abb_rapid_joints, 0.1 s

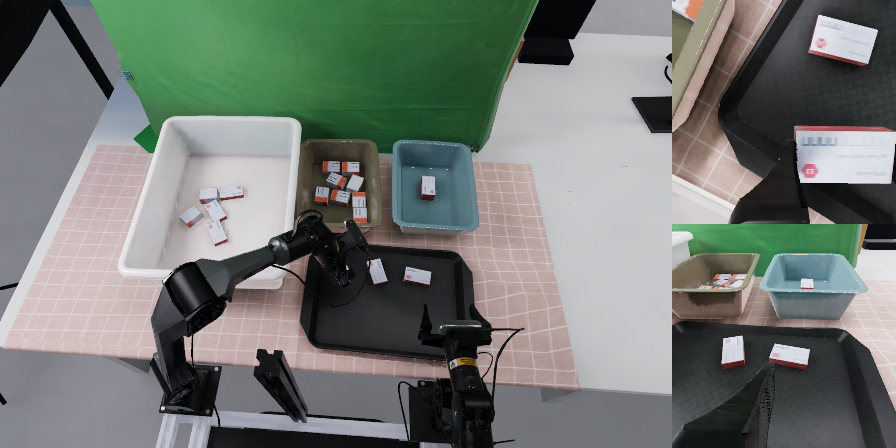R joints 1 -2 1 4 22 -4, 172 -286 139, 95 5 -31, 6 -100 1, 100. L joints -50 110 -86 -2 56 11, 279 -33 100, 13 -21 -97, -86 -51 -1, 66. Camera -142 -46 1029, 51 3 -86, 6 -100 1
T_ROB_R: MoveAbsJ [1.2,-2.1,1.3,4.4,22.3,-4.2], vmax, fine, tool0;
T_ROB_R: g_MoveTo 99.8;
T_ROB_L: MoveAbsJ [-49.9,109.6,-85.6,-1.9,55.9,11.4], vmax, fine, tool0;
T_ROB_L: g_MoveTo 66.4;

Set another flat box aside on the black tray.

T_ROB_L: MoveAbsJ [-50.3,110.3,-84.6,-2.9,53.9,12.4], vmax, fine, tool0;
T_ROB_L: g_MoveTo 50.9;
